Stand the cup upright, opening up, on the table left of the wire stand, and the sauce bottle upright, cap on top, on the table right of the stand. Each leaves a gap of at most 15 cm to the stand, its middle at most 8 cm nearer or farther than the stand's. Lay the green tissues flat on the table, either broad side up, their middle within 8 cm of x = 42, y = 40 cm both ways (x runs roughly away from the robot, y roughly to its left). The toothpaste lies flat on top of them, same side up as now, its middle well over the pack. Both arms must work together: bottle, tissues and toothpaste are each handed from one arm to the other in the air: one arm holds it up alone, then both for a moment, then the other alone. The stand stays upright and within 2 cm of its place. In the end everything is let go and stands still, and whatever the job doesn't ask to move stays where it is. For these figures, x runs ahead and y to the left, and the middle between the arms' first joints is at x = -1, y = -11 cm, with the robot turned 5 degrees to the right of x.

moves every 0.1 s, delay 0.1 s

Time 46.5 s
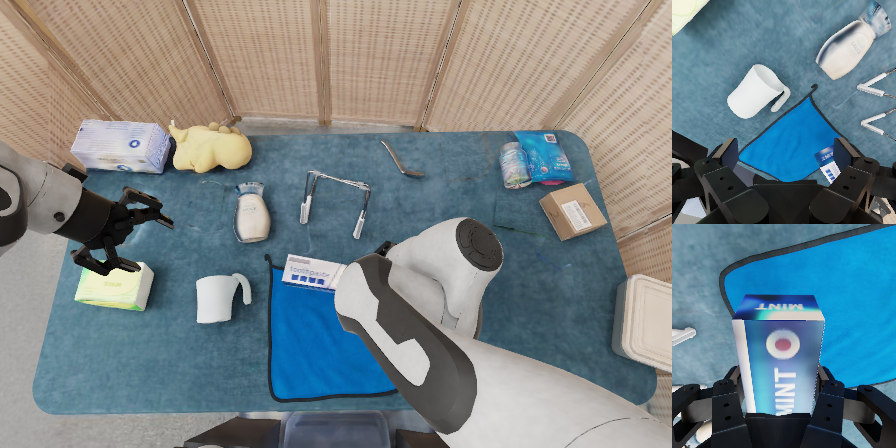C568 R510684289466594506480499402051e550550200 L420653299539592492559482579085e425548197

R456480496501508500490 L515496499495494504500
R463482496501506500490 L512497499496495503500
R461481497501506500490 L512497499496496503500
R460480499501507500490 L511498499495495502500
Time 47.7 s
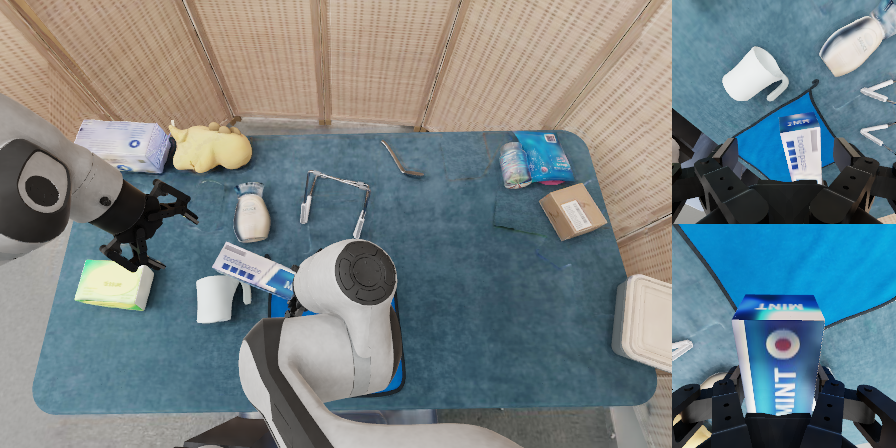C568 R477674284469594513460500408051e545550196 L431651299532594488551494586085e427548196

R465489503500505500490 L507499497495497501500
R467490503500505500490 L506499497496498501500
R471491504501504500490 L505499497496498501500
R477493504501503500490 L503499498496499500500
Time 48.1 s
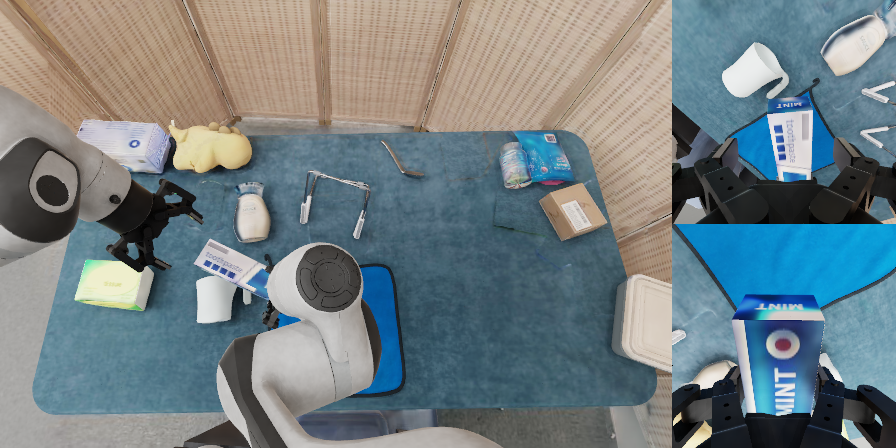C568 R469672284470594515456500410051e544550198 L433651299530594487550496587085e427548196

R480493504 L503500497496499500500
R483493503500502501490 L503501497496499500500
R483493503 L503502497496499500500
R484493503 L504502497496499500500
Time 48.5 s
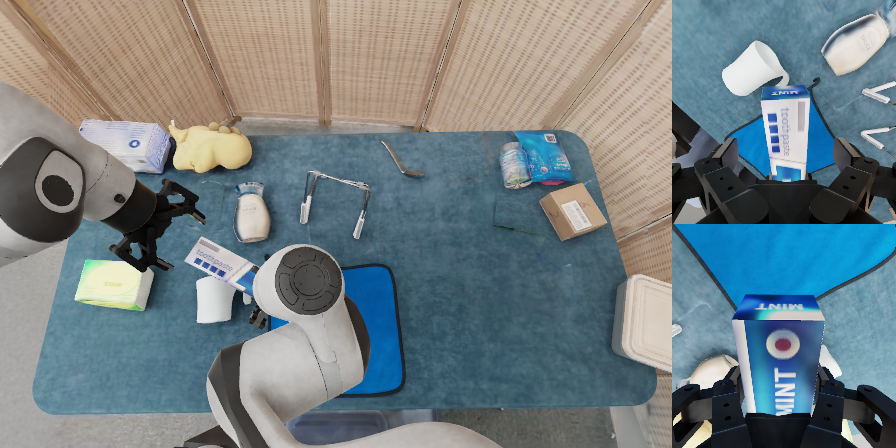C568 R466671284470594515454499411051e544550199 L434651299530594486549497587085e428548196

R483493503501502500490 L504503497496499500500
R483493503 L503504497496499500500
R486494502 L502504497496499500500
R489494503 L501503498497499500500
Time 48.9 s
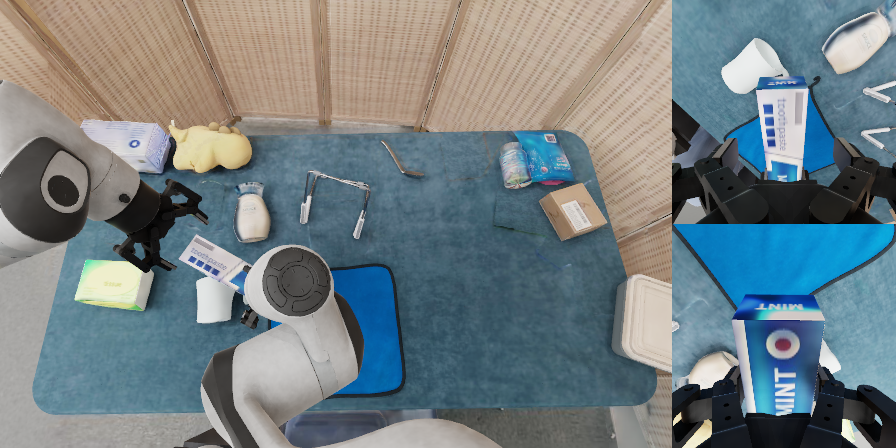C568 R463671284470594516452499412051e544550200 L435651299529595486549498587085e428548196

R492495503 L500503498497499499500
R493495504 L500503498497499499500
R493495503 L500503498497499499500
R493495503 L500502499497499499500
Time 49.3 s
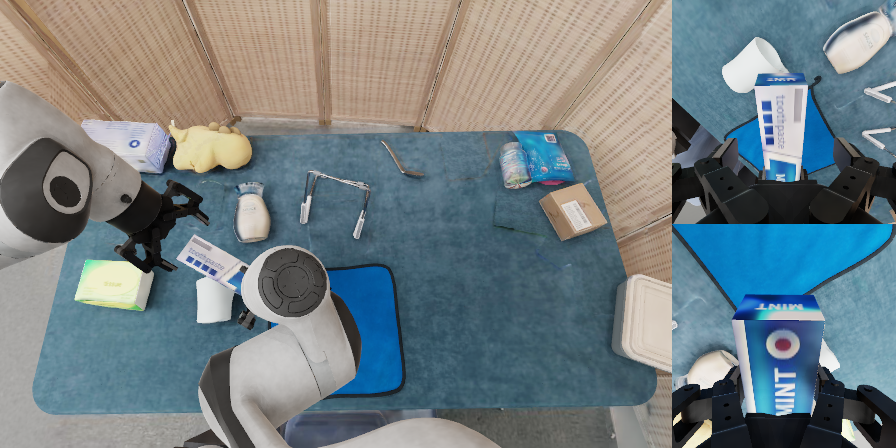C568 R462670284470594516452499412051e544551200 L435651299529594486548498588085e428548196

R494496503
R496497502
R498499501
L500498502
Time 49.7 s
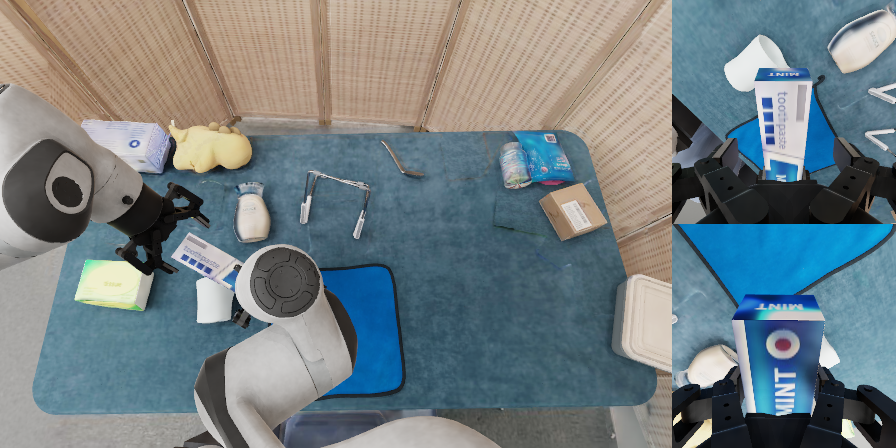C568 R460669284470594516452500412051e543551201 L435652298530594484548500588085e428548197

L500497503
L501498502
L501499502
hold
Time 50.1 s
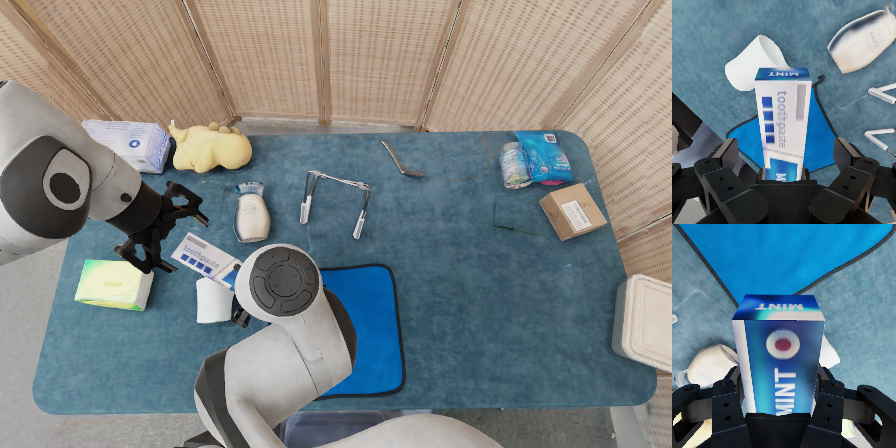C568 R460669284470594516452500412051e543551201 L435652298530594483548500588085e428548197

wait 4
L501505499
L501511498
L503522496500500501500
L506533495
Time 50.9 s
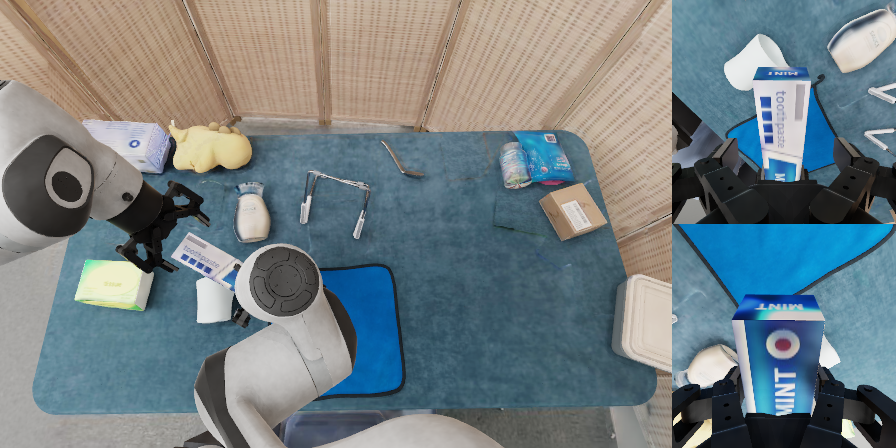C568 R460669284470594516452500412051e543551201 L435653298530594482547501588085e428548199

L508539494
L510541494
L509536495
L508529496503501501500
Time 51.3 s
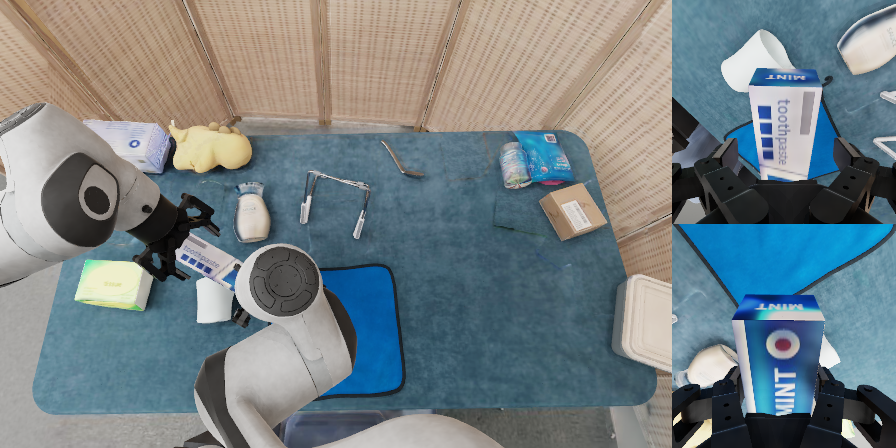C568 R460669284470594516452500412051e543551201 L438663296530593481546503589085e429549202

L505521498504502501500
L503515499504502500500
L501510500504502500500
L500507500504501500500
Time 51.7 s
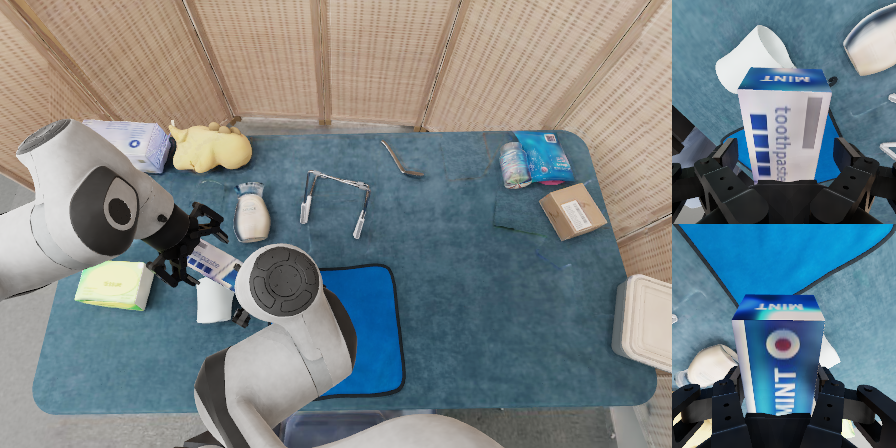C568 R460669284470594516452500412051e543551201 L439668295530593480546504588085e429549204

L500505500504501500460
L500505500504501500460
L500505500504502500460
L500505500504502500460
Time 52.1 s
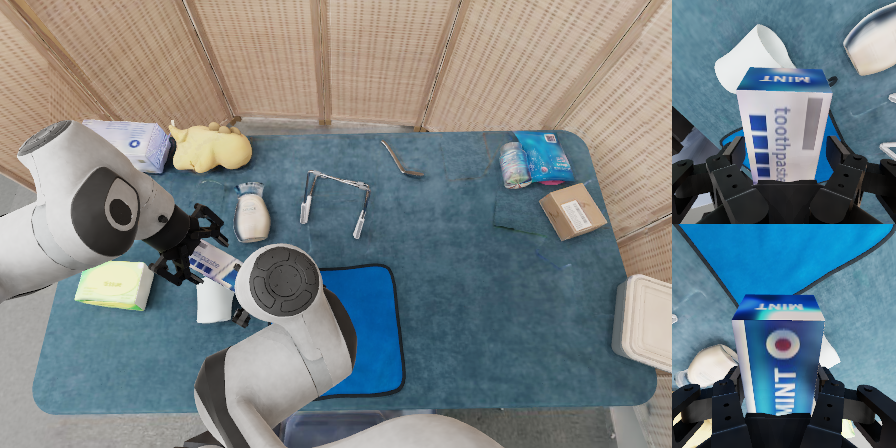C568 R460669284470594516452500412051e543551201 L439668296530594481546503589063e429549204

L500504499503501500460
L500502500503501500460
L499501500502501500460
R499498500 L499501500502501500460
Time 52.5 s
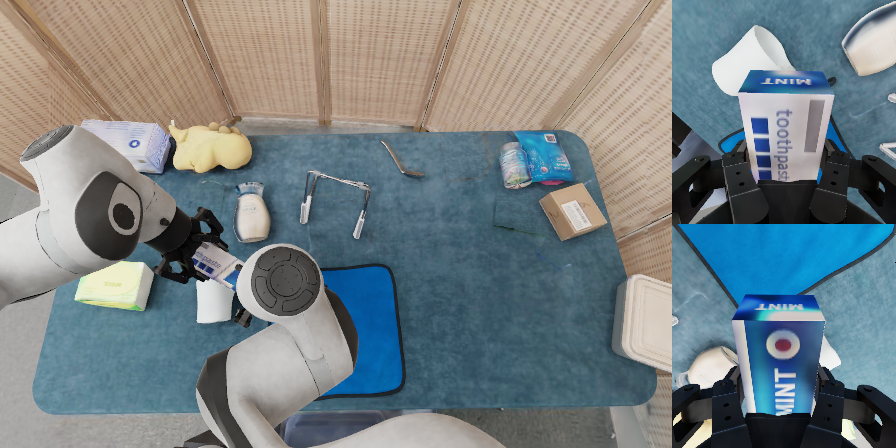C568 R461670284470594516452500412051e543551201 L439669295530594482547502588053e429549204

R498498500
R498498500
R498498500
R498498500
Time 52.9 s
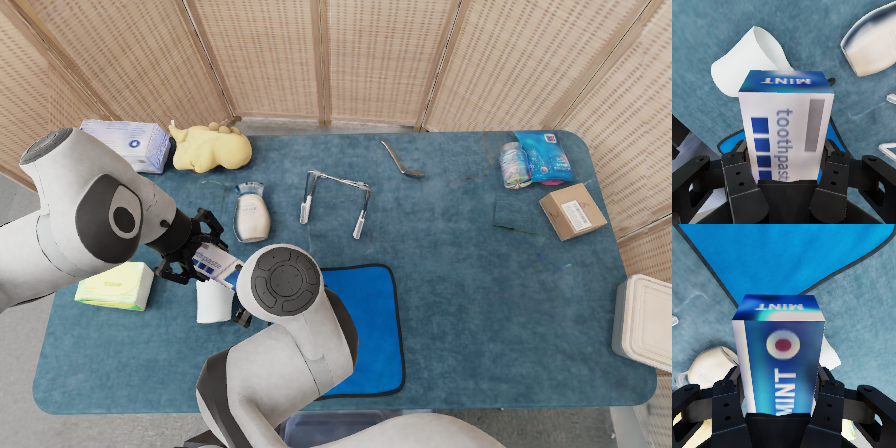C568 R461670284470594516452500412051e543551201 L439669295529594483547501588053e429549203

R499498500
R499498500
R499498500
R499498500
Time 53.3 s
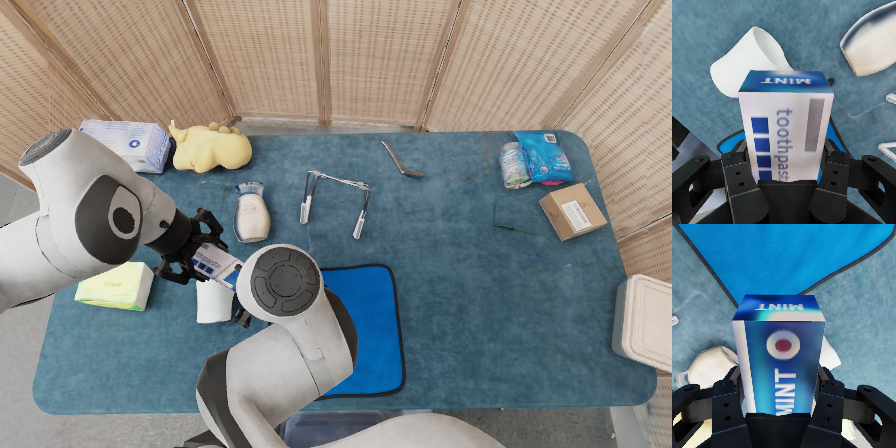C568 R461670284470594516452500412051e543551201 L439669295530594483547501588053e429549203

R499498500500500501534
R499498500500500500534
R499498500500500500534
R502501499500500500527
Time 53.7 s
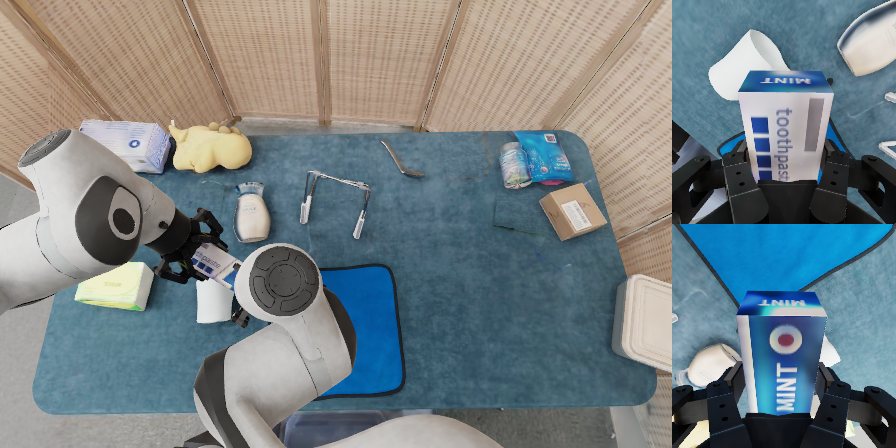C568 R459667285469593518452501412070e543551201 L439670295529594484550499587053e429549203

R505507497499500499519 L501497500498497501490
R506509496498500499511 L501496501498497501490
R506509496 L501496501498497501490
R505508498 L501496501498498500490
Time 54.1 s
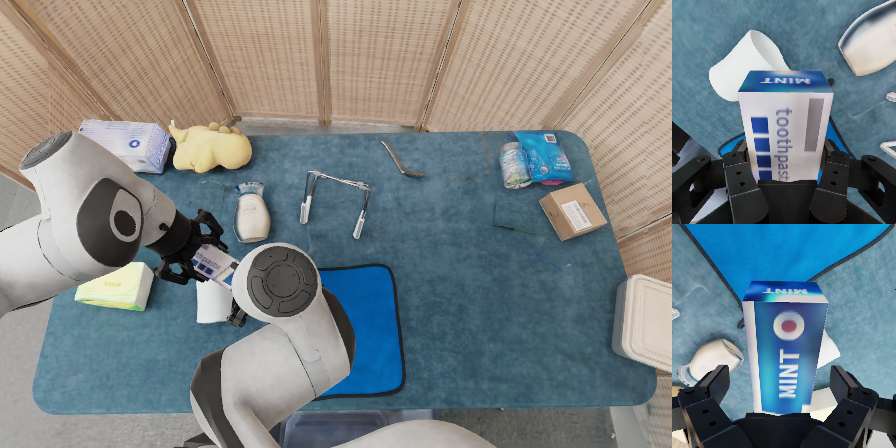C568 R460668284469594517452500412085e543551200 L439670295529594484549500587053e429549203

R504505499 L501496501
R502503501 L500497500
R501501502 L501497499
R500501502
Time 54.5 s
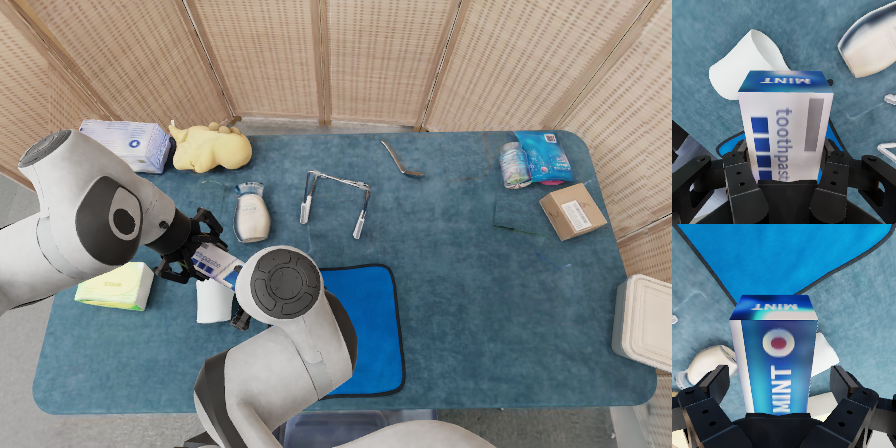C568 R461669284470594516452500412085e543551200 L439669296530594484548500588053e429549203

hold
hold
R501494500
R502487499
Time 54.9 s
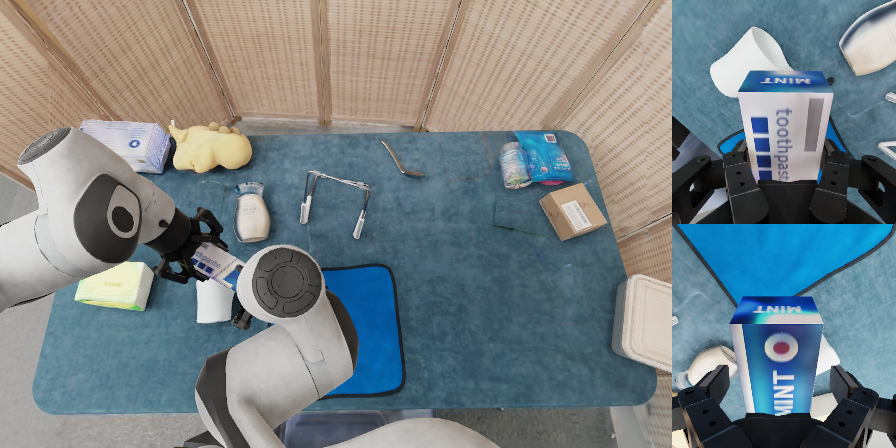C568 R461669284470594516452500412085e544550200 L439669295530594483548501588053e429549203

R507473497 L491503500500499501490
R512460495 L484505500500497501490
R515458497498501501495 L470508501500495501490
R517460498496503503495 L458510501501494500490
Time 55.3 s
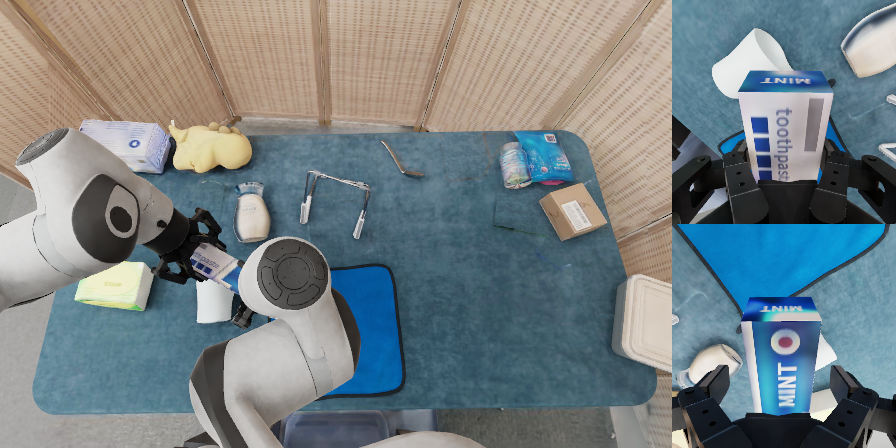C568 R463663284469594514452497412084e544550196 L437669295530594483546501589053e429549204

R515469499495503504500 L455510501501494500490
R513478502493504506500 L452511502502494501490
R511485504490504507500 L451512503502495501490
R510489506489505508500 L450513503502495501490
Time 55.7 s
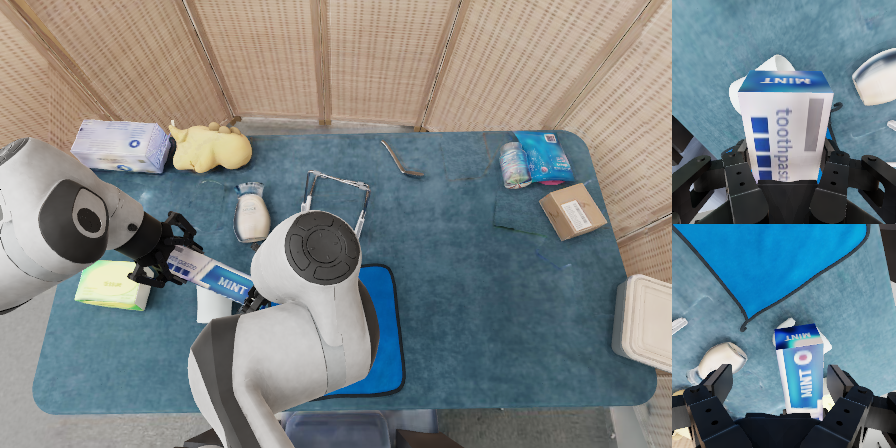C568 R468656285464593509448488415080e546549190 L424672295532593485537502593053e427549205

R507492505492503506500 L463511504502497501490
R506492506491504507500 L462512504502497501490
R505493507490504508500 L460513505502497501490
R506493510488505509500 L454514505503496501490
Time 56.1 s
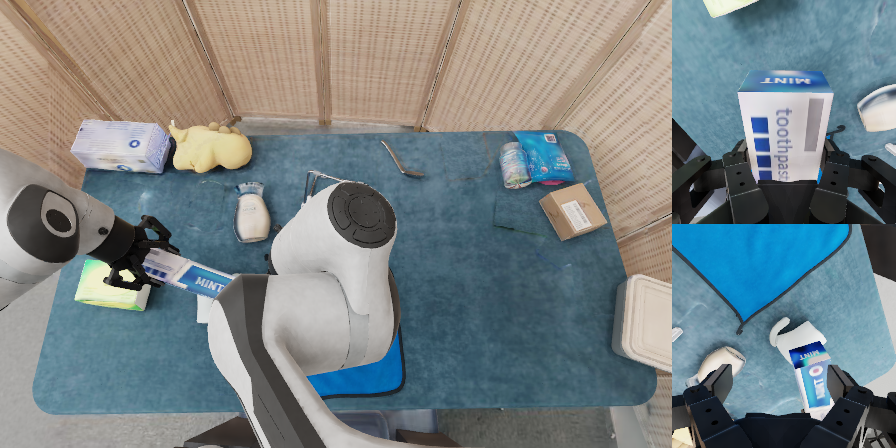C568 R471654287457590502446476419080e547549191 L413674294533593486532503595053e426550208

R505495510491503506500 L463512505503497501490
R506495511490503507500 L461512505503496501490
R506495511489504507500 L460512506503495501490
R507493512488505509500 L455513507503494501490
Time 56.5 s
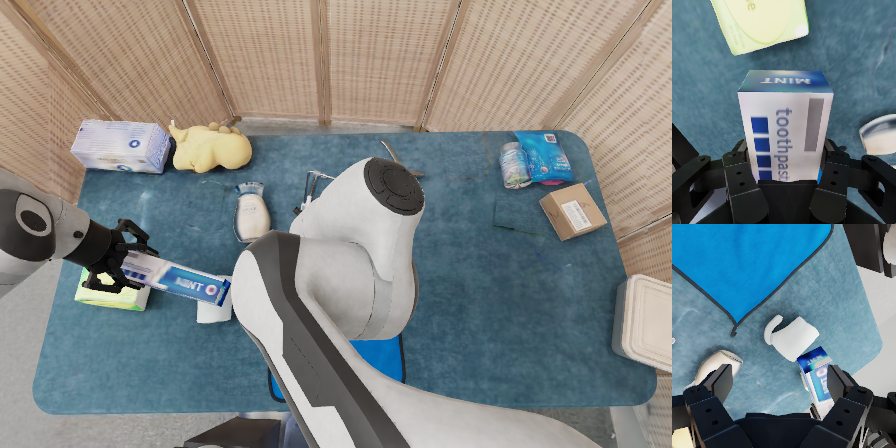C568 R473653289451587495445464425080e548549194 L401677294533594488527503596053e424551213

R506494511491504507500 L464512506503496500490
R507494512491504507500 L462513506503496500490
R507494511489504507500 L460513506503495500490
R508494512488505509500 L455514506503494500490
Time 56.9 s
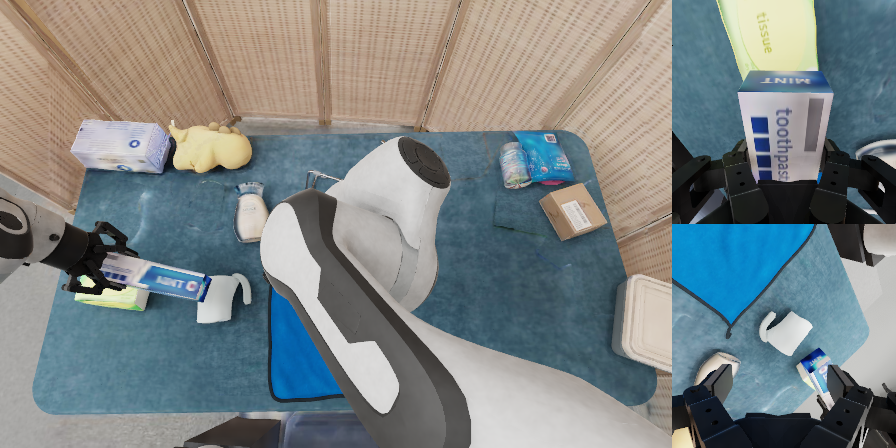C568 R476652292444582489444453431080e549549198 L390679294534594490520503598053e422552217

R506495511490504507500 L464511505503496501490
R507495512490504507500 L461512505503496501490
R507495511489504507500 L460512505503496500490
R508493512488504509500 L454513505503495500490
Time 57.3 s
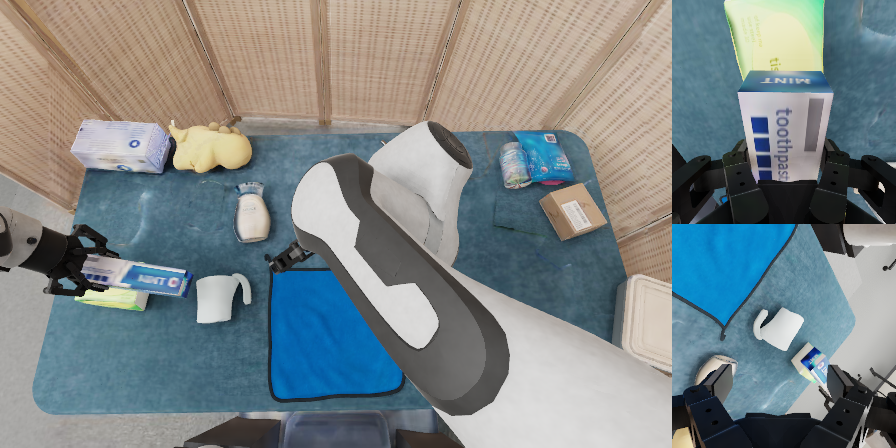C568 R478650294438576484445442439080e550550202 L379682294534594493514502599053e420554223

R507495511490504507500 L463511504502496500490
R508495512489504507500 L461513503502496500490
R509494513488505508500 L461515504502496500490
R509493513487505509500 L462515503502496499490
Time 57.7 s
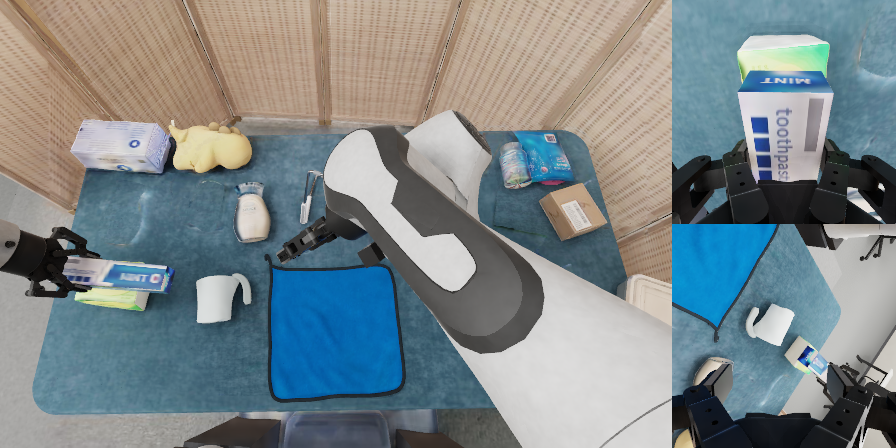C568 R481649297431569479448433448080e552551207 L368685295534594496508501600053e417557228

R512492516484506510500 L465520502501497499490
R514492518482508512500 L469525502501497499490
R512493518481508512500 L480527502
R509496517481508511500 L488526503
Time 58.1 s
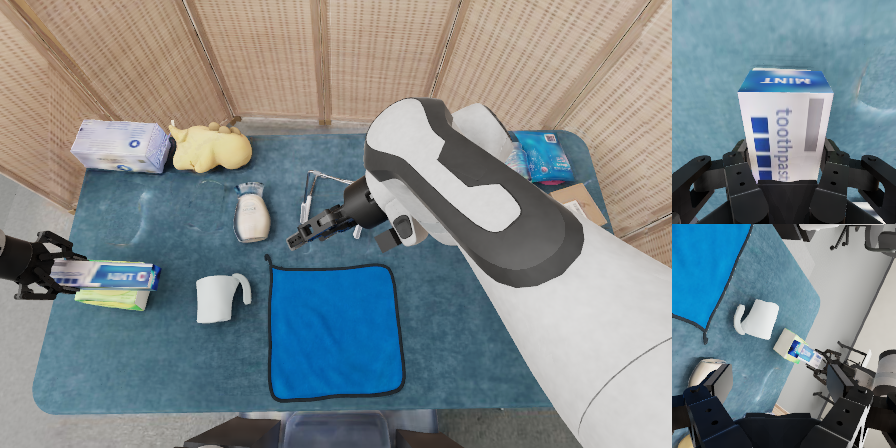C568 R485646301422557475454420461080e554553213 L359691294534594498503501600053e414561234

R501499512485505508500 L494520503
R495502507488504505500 L495513504
R493501503492502502500 L495507504503501501490
R494499501494501500500 L494503503503501501490
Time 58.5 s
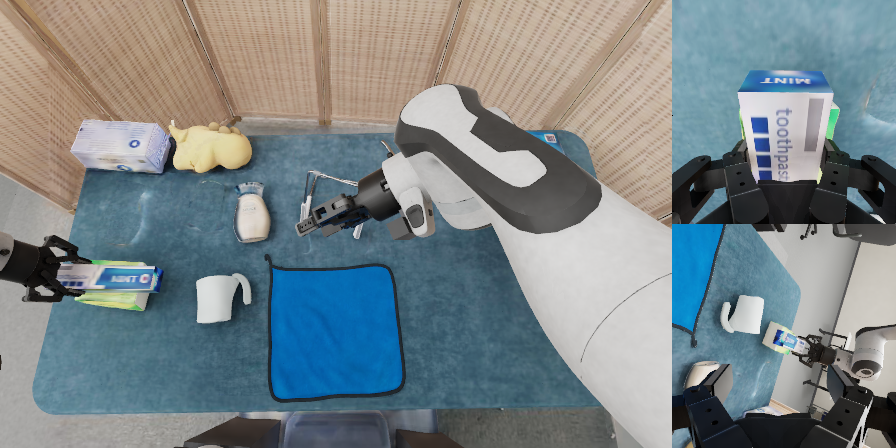C568 R486647304416548473459413472080e556555219 L359696294536593496503503600053e412564238

R496497500495500499500 L494502503503501502532
R496497500496500499500 L494502502503501501532
R496497500496500499500 L495502502503501501532
R497498499496500499500 L496503501503501501525
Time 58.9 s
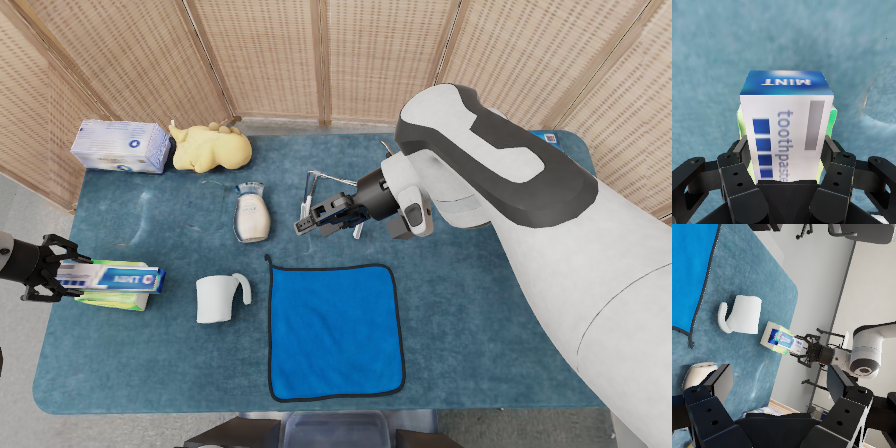C568 R485647304416547473459413473080e556555219 L358695295536593497503501600069e412565239

R497499500497500499500 L497503500502501501516
R499501500 L499504500501500501507
L501503499
R501502499 L501503499
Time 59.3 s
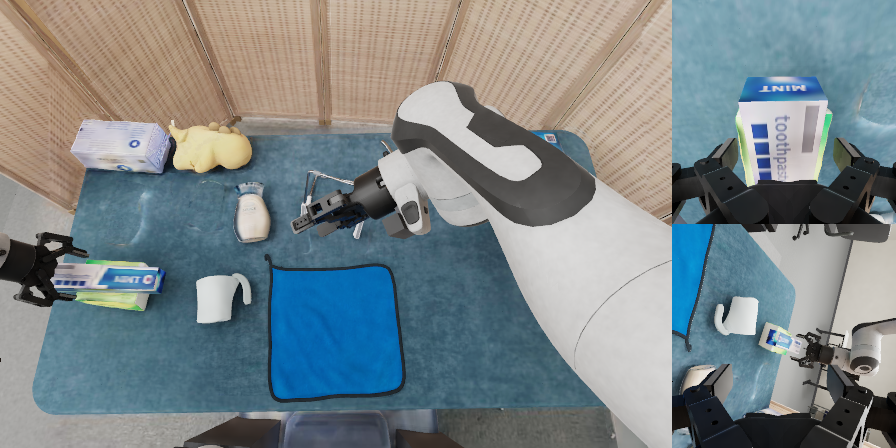C568 R484646304416547472459412476080e555555220 L357696296535594499504500600085e412565239

R502501499 L502502498
R502501499 L501501498
hold
hold
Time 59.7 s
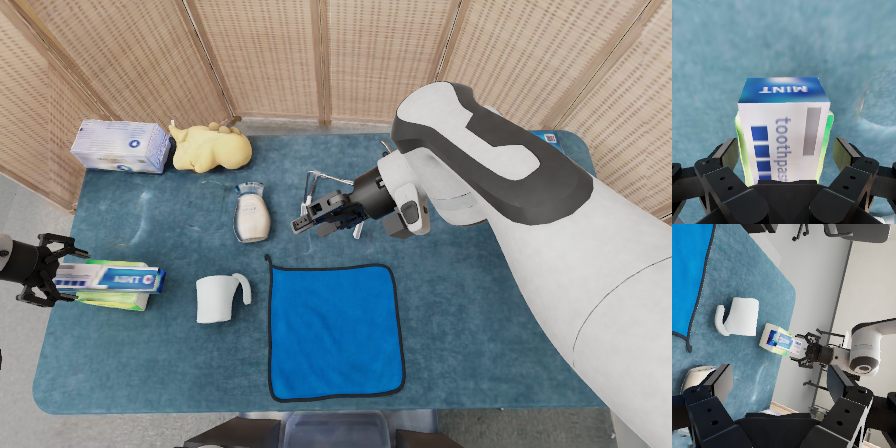C568 R484647304417547472459412476080e556555220 L357697295535594499504500600085e412565239

hold
L498489500
L495480500
L492467500
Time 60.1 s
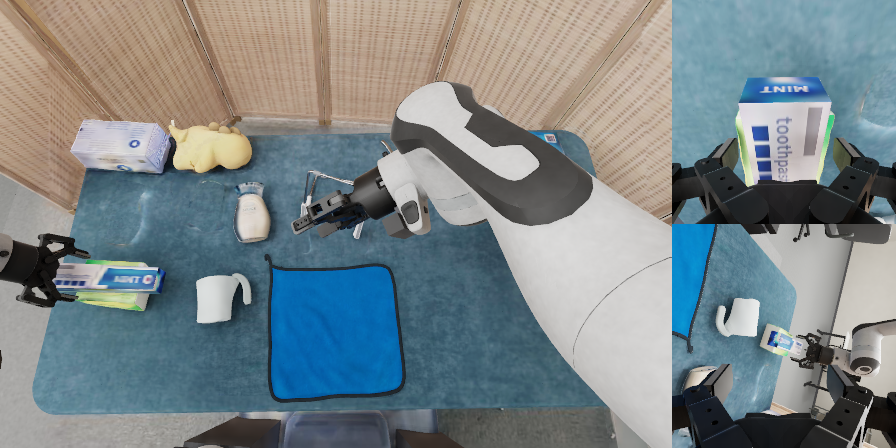C568 R484647304417547472458412476080e556555220 L357696295534594499503500600085e412564238

L491460499
L492457497
L494461496497500499500
L497469496496500499500
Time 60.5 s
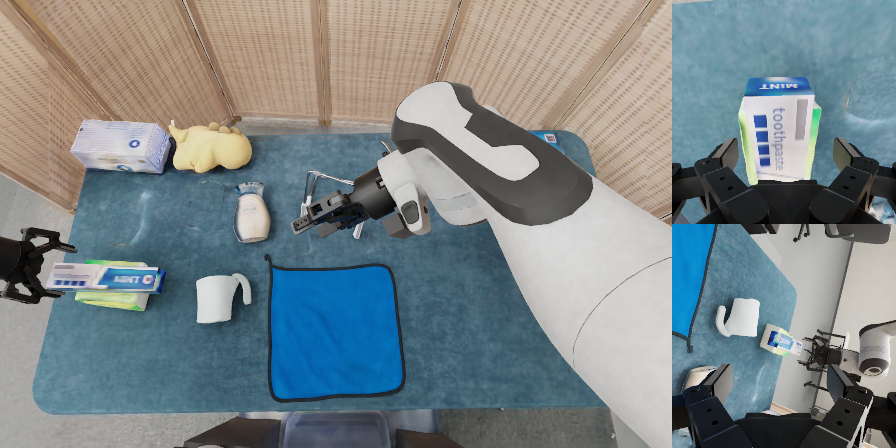C568 R484647304417547472458412476080e556555220 L353686296534594502504496600085e412562234

L498474496496500499500
L499479495496500499500
L499481495495500499500
L500482494495499499500
